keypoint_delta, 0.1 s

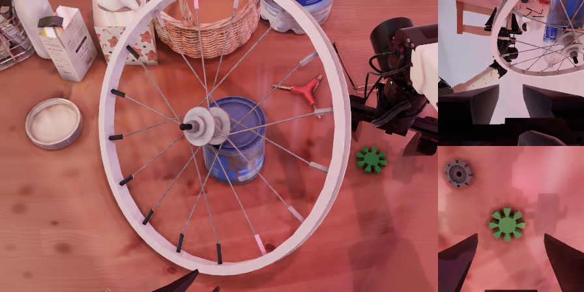R 223 785 446, 0 100 3, 93 1 -38, 73. L -50 632 177, 63 1 77, -77 9 63, 31. Camera 844, -4 87 50, 100 5 0

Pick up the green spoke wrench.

R496513500505500493496498496 L505499501507496494499498499
